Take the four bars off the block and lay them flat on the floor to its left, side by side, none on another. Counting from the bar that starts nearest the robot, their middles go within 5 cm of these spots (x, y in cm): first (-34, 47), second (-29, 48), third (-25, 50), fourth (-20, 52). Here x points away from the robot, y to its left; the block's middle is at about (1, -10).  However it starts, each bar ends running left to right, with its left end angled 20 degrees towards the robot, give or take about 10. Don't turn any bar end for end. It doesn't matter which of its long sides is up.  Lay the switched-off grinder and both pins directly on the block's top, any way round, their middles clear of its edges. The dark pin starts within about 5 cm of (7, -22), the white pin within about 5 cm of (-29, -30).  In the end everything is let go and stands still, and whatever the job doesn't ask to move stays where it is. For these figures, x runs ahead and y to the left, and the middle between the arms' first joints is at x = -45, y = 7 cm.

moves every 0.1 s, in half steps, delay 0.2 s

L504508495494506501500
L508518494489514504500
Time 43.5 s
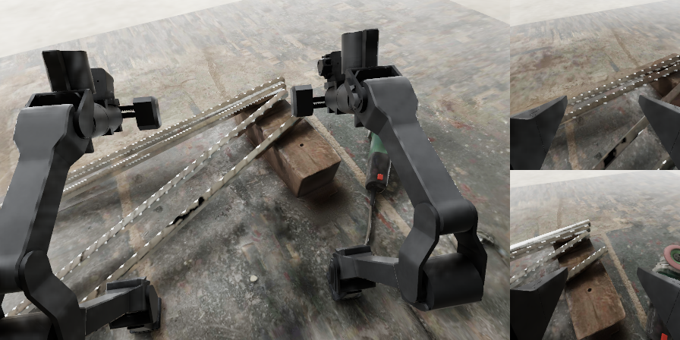C555 R540611378490565576599499514086 L427610363492564576599499512087

L514532486479526506490
L519544480472534508490
L523556472466542511490
L524562471461548512492
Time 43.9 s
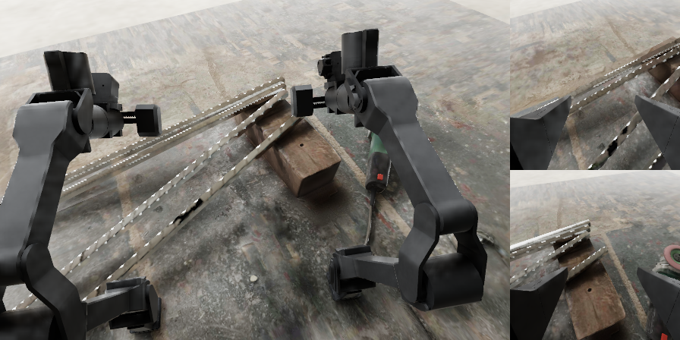C555 R540611378490565576599499514086 L430616360500574567600503497075

L525568469459550513487
L525568469460550514494
L527574467460550517488
L527576467460550517500
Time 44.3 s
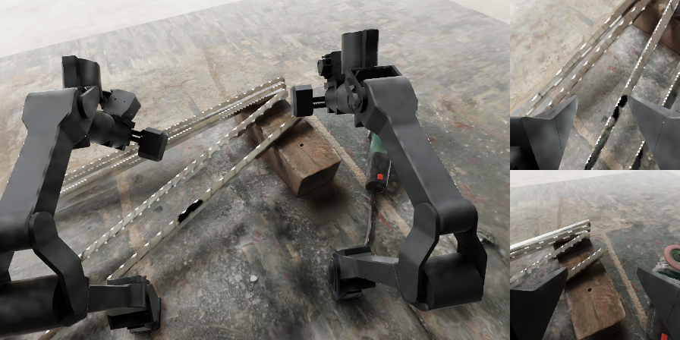C555 R540611378490565576599499514086 L434630353512590542593505462052

L524576471466544516493
L522574474472538516500
L515556481481526513500
L510538488488518508500
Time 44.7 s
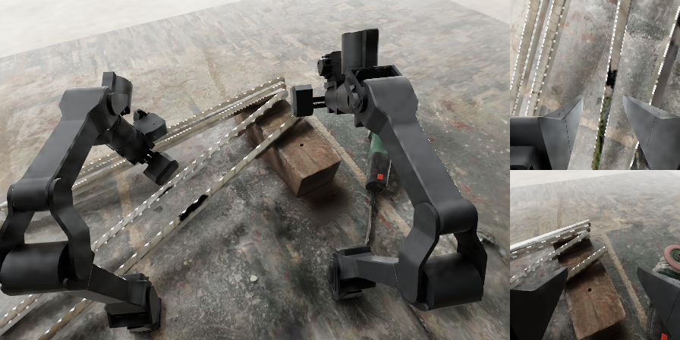C555 R540611378490565576599499514086 L439645347511598515575502434042

L504518495496508505500
L501506498
hold
hold
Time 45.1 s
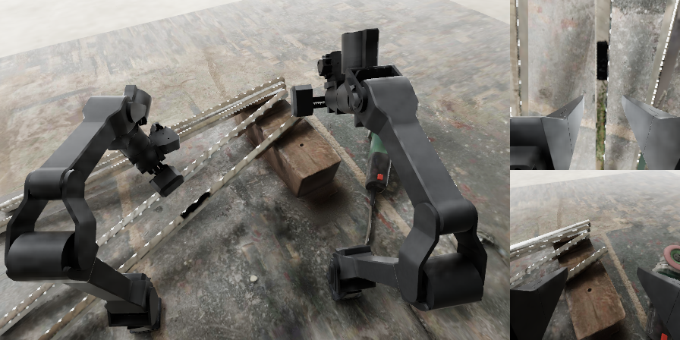C555 R540611378490565576599499514086 L441650345508599509570501429045

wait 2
L500516500
L498534499498500499500
L497554497
L497560497
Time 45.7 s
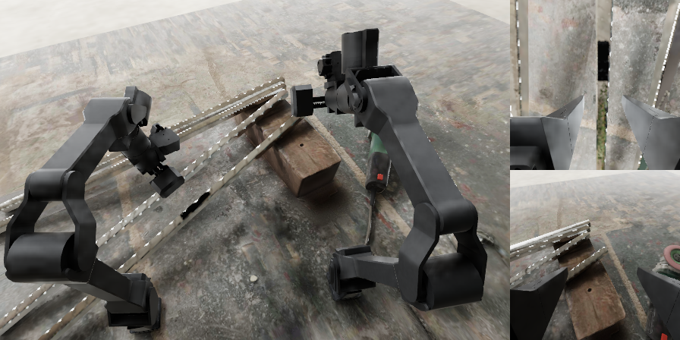C555 R540611378490565576599499514086 L440653345507599509570501429045

L498554499
L500542500
L503524500
L501508498
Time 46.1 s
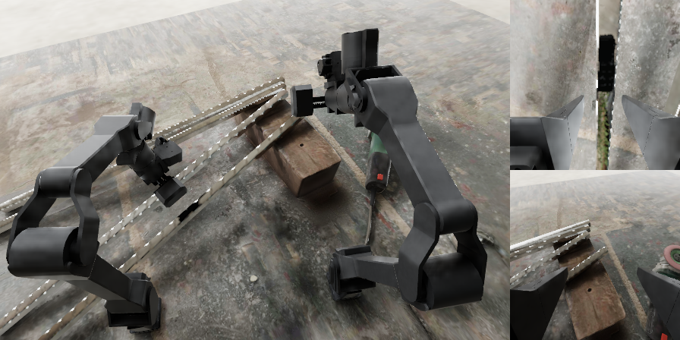C555 R540611378490565576599499514086 L440663344508599509570501429045

hold
hold
hold
L500502500499500502460
L500502500500500500460
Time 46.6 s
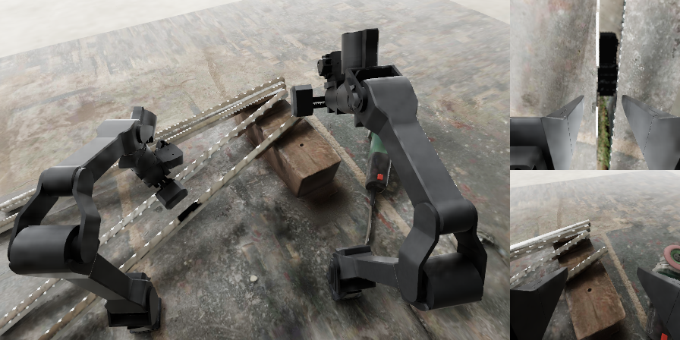C555 R540611378490565576599499514086 L440664344508599509570501429045

L500500500500500500471
L500502497499500502483
L500500500500500500483
L500500500500500500483
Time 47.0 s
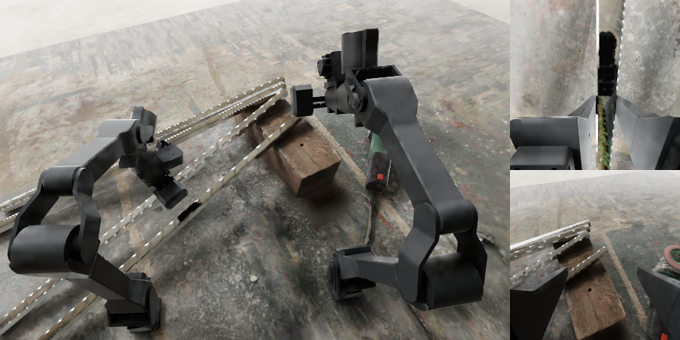C555 R540611378490565576599499514086 L440664344507599509570501429018

L498488499
L497476497
L495456496
L494444495
L493452496
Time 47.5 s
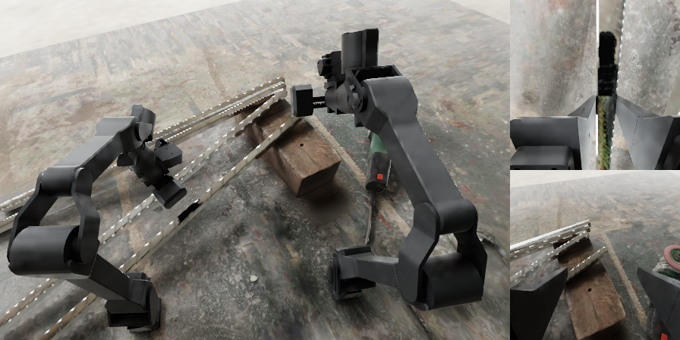C555 R540611378490565576599499514086 L439660343507599507570500429018

L496466499
L497482500
L500490503
hold
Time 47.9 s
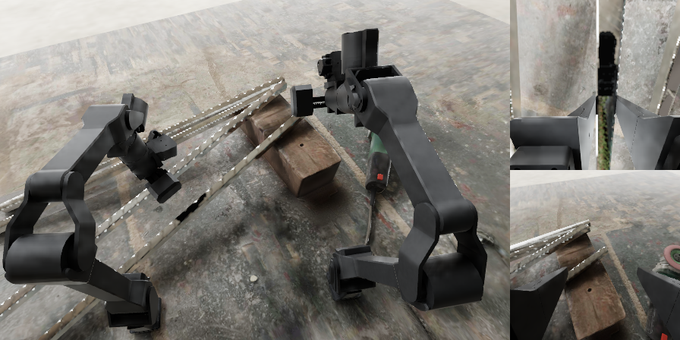C555 R540611378490565576599499514086 L438653343507599508570500429018

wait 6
L488502490
L474500481500504500490
L451504462500508500490
L437506451499512502490
